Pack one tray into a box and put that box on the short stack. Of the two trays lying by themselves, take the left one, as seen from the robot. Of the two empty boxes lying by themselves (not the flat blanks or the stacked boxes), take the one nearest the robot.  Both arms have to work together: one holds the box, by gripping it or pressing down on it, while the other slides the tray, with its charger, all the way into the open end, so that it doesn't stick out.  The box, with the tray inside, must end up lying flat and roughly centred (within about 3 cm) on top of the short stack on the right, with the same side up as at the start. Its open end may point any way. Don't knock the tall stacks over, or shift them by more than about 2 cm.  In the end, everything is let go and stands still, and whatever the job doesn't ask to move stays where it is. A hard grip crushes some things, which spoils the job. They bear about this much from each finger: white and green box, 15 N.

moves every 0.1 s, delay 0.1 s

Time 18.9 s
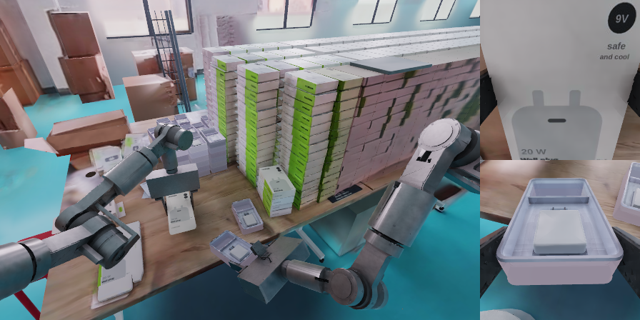C534 R501655352444560557571501570076e592554340 L445664403500600499592500538086e415601334 E500536

R492507507 L512508495501474500500
R489508511 L510512496500480500500
R487508512 L507514498500487500500
R489506509e489500499 L504511499500493501500
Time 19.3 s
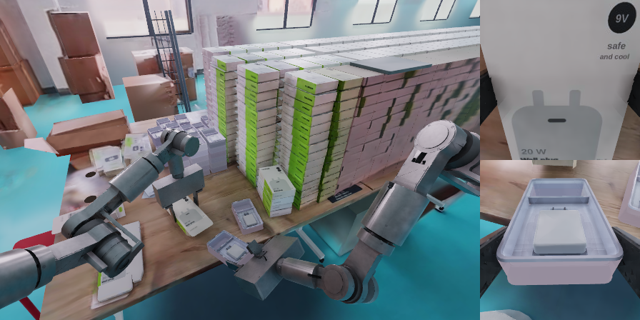C534 R498658355444561556571500571076e591554340 L449667401500600500574500567086e418604333 E500536

R491504507e490499499 L502510499500497500500e493501501
R495502504 L501505500e491500502
L498502500
hold
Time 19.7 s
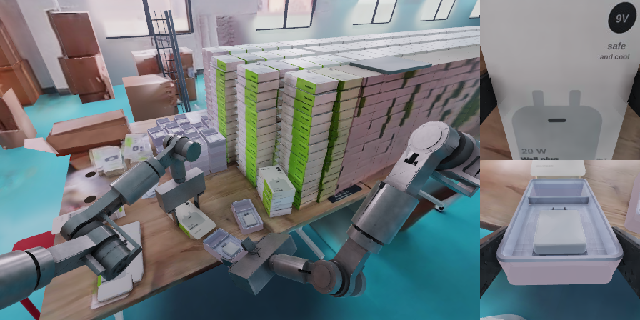C534 R495659358443561556571501571076e588555340 L450671401501600499570500571086e417605332 E500536

hold
R496502503
R493504506499501499500
R493505505
R494505504
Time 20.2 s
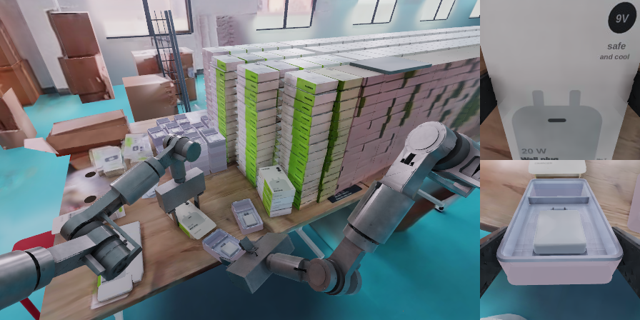C534 R494661359444562556571501570076e586555340 L450671401501600499570500571086e417605332 E500536

R497503502
hold
hold
hold
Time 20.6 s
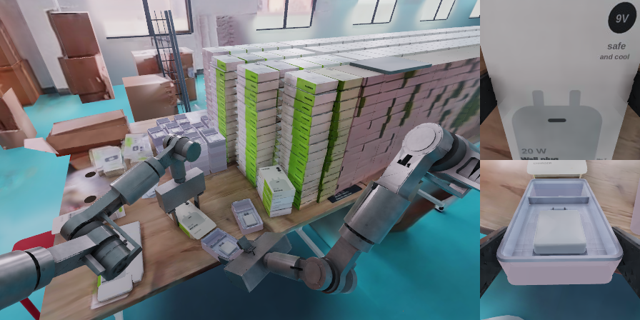C534 R493661360445562556571500570076e585555340 L450671401501600499570500571086e417605332 E500536

R495500505
R491500509501500500500
R485501514
R481501518
R482500516
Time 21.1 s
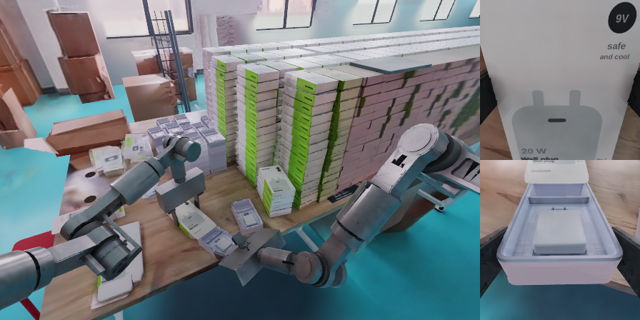C534 R488662365445561556571500570076e583556339 L450671401501600499570500571086e417605332 E500536

R485500512
R490500508
R494500505
R498499502
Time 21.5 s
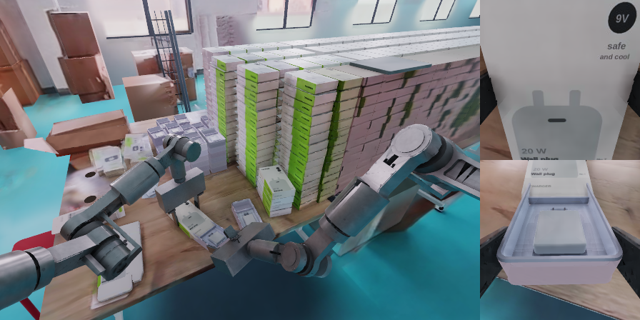C534 R483662370445561556571500570076e580556339 L450671401501600499570500571086e417605332 E500536

R499497501501500501500e508508502
R500503500505500505500e514528504
R501510499507500508500
R500513500508500508500
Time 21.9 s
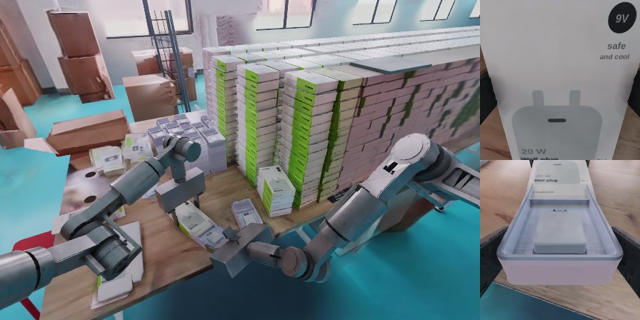C534 R482662370441556559571500570076e582563339 L450671401501600500570500571086e417605332 E500536

R499514501508500508500
R497512503507500507500
R495511505506500506500
R490508508503500504500
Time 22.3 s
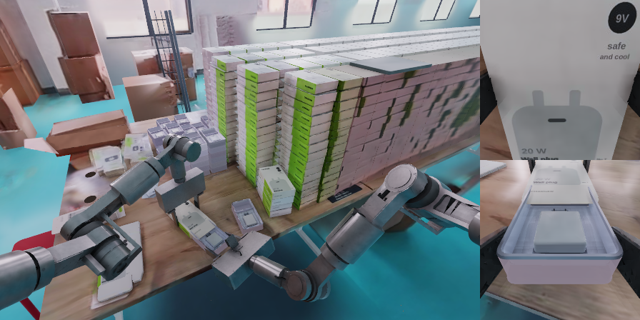C534 R480666371436542565571500570076e584578339 L450671401501600500570500571086e417605332 E500536

R487505511
R484503514
R482502516
R482501517
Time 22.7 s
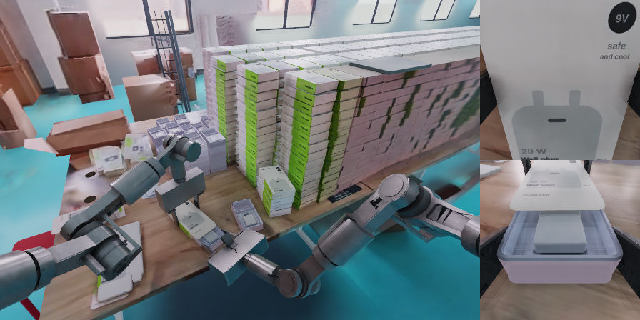C534 R475668377435539566571500570076e582583338 L450671401501600500570500571086e417605332 E500536

R482500517
R485501513e494508497
R488501510e497509498
R494501505
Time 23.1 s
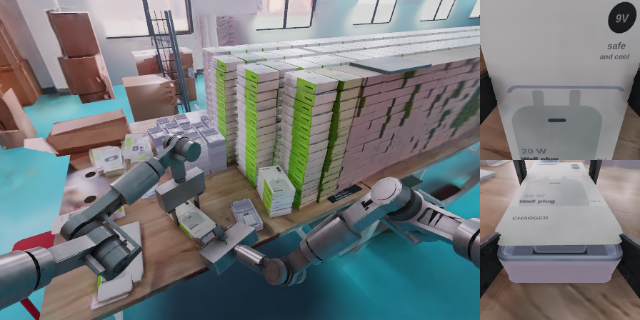C534 R469668384435539566571500570076e578584337 L450671401501600500570500571086e417605332 E500536

hold
hold
hold
R500500500500500500514
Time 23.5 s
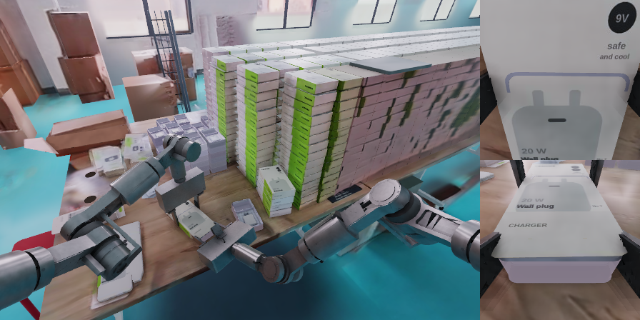C534 R468668385435539566571500570076e578585337 L450671401501600500570500571086e417605332 E500536

R500500500500500500513
hold
hold
hold
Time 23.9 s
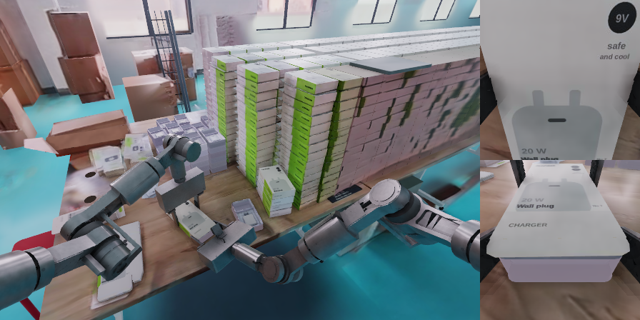C534 R468668385435539566571500570089e578585337 L450671401501600500570500571086e417605332 E500536

hold
R506500493501499501500
R512501486501498501500
R517502484
R519501484
R511500491501500500494
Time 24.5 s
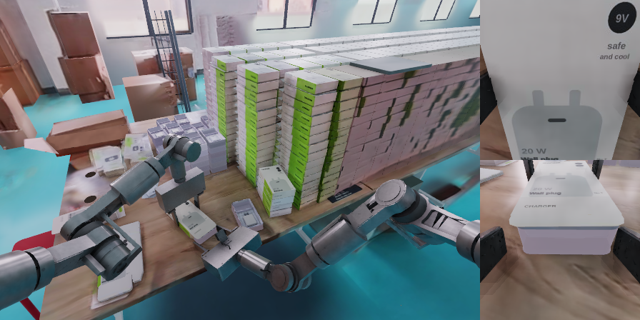C534 R472669378434538565570501571089e582586337 L450671401501600500570500571086e417605332 E500536

R504500498501500500494
R499500501500500500489
R497500503500500500489
R492500508500500500489
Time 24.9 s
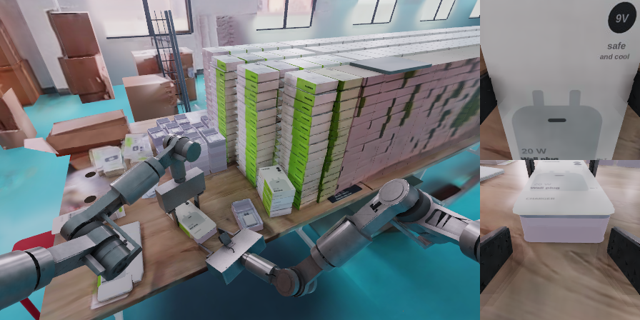C534 R474669377434538565570500571077e583586337 L450671401501600500570500571086e417605332 E500536

R487500513500500500489
R485500514500500500489e494506498
R485500513500500500489e494507498
R486500512500500500489
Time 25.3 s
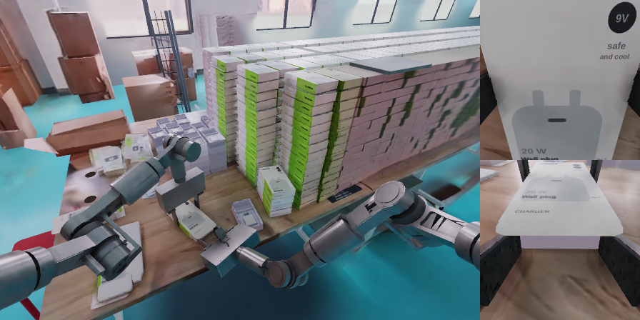C534 R469669383434538565570500571062e581587337 L450671401501600500570500571086e417605332 E500536

R487500511500499500489
R490500508500500500491
R492500507500500500495
R493500505
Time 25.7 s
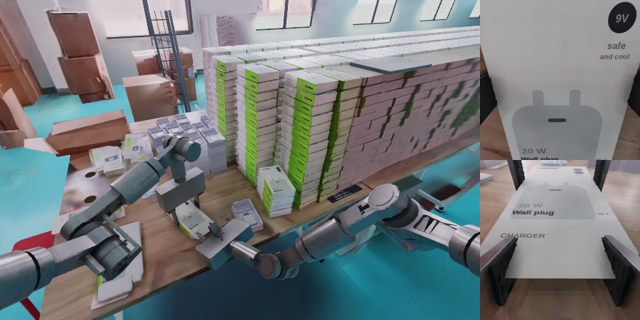C534 R465669387434538565570499572049e577588336 L450671401501600500570500571086e417605332 E500536

R495500505
R500500499e505506500
R506500494e510505501
R513501489
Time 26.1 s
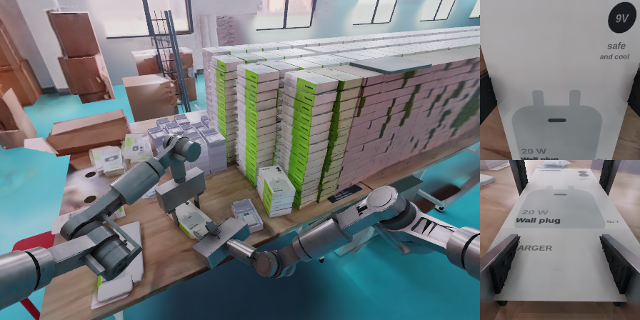C534 R463669387433538564569500572048e577589336 L450671401501600500570500571086e417605332 E500536

R516500486
R515500487
R513500490
R507500495
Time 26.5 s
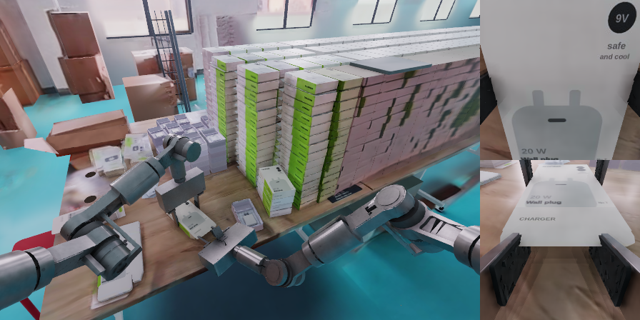C534 R468668382433538564570501572048e582589337 L450671401501600500570500571086e417605332 E500536

R502501499
hold
hold
R500500500500500500540 L500500500500500500514
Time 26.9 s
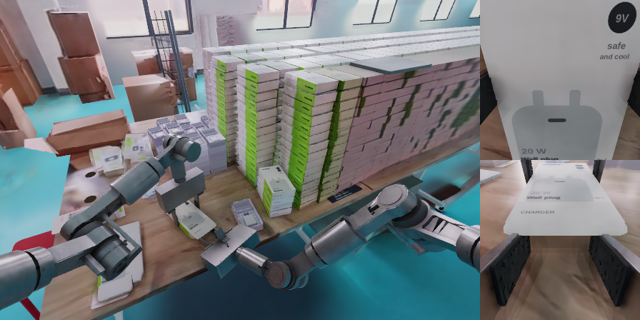C534 R470669381433538564570501572048e583589337 L450671401501600500570500571086e417605332 E500536

R500500500500500500540 L500500500500500500509
R500500500500500500528
R500500500500500500507
hold
